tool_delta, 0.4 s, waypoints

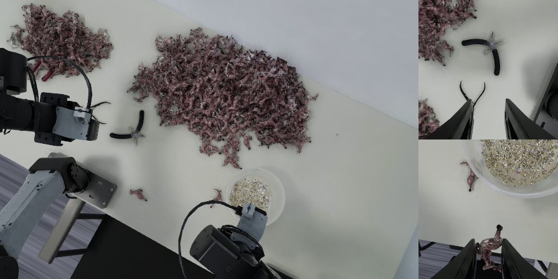R 39 645 -126, -14 98 16, 88 20 -43, 29. L -283 618 130, 36 93 8, -14 14 -98, 35. Camera 753, 0 99 15, 100 0 0

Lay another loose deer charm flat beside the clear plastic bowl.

R475564530478509514494 L500500500500500500501
